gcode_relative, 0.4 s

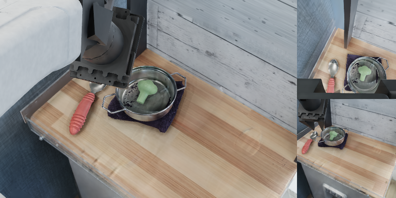R 285 127 83, 51 21 -83, 38 -92 0, 31. Camera 9 -160 588, 46 36 -81, 62 -79 0

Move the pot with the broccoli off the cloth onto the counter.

G91 G1 X21.1 Y9.9 Z-22.4 A1.7 B-4.5 C-6.9 S31.6
